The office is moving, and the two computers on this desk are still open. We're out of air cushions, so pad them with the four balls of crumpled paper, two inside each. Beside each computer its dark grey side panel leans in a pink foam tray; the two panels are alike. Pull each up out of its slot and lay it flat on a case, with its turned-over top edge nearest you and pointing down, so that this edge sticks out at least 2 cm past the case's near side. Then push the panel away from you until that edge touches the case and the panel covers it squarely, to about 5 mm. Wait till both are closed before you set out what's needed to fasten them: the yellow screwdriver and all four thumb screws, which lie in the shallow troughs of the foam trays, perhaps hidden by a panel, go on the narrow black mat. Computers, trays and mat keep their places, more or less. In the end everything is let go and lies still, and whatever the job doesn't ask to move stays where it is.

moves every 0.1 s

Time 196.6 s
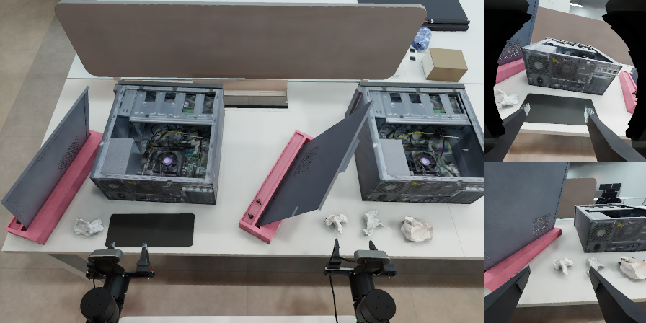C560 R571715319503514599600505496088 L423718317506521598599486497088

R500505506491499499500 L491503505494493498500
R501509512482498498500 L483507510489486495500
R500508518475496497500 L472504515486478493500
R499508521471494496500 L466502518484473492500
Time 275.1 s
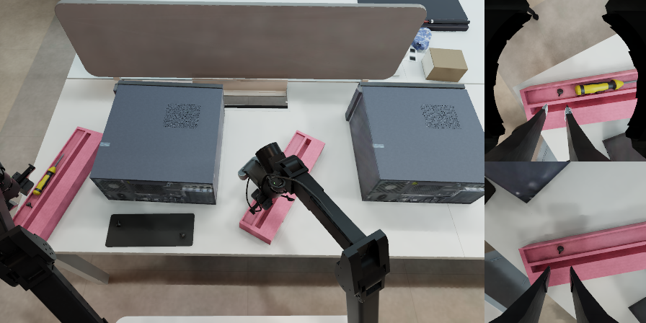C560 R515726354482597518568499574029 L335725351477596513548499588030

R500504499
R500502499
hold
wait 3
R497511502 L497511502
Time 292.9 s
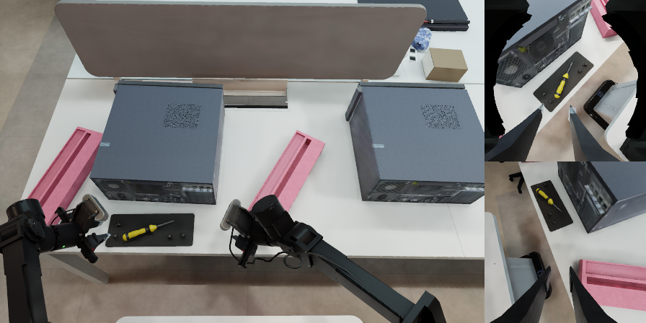C560 R493714323440575528541500591028 L409708324544580540567500426041

hold
hold
hold
hold
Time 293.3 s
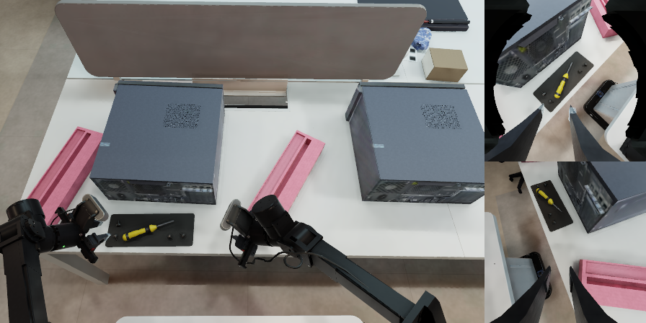C560 R493714323440575528541500591028 L409708324544580540567500426041

hold
hold
hold
hold
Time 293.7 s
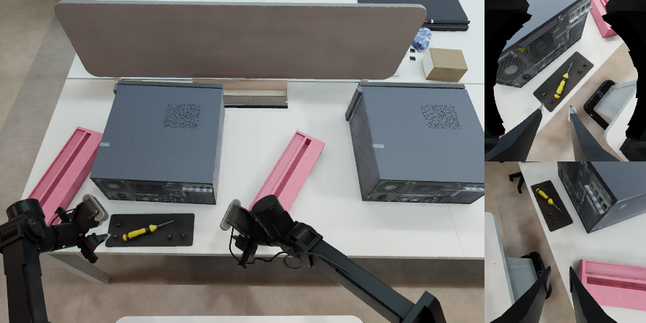C560 R493714323440575528541500591028 L409708324544580540567500426041

done
